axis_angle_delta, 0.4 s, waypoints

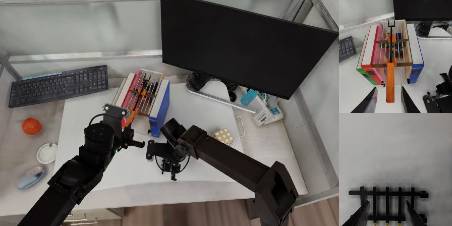R 309 15 18, 5 31 -95, 99 -16 0, 46. L 360 147 228, 82 -25 -52, -31 -95 -2, 34. Camera 38 24 851, 49 -2 -87, -4 -100 0

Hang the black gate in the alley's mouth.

right position: -1.4 -4.8 4.8; rotation: 0.45 -0.37 -0.81 14.4; gripper: 4.6
left position: -4.7 -3.3 -1.9; rotation: 0.65 0.33 -0.68 11.3; gripper: 4.6
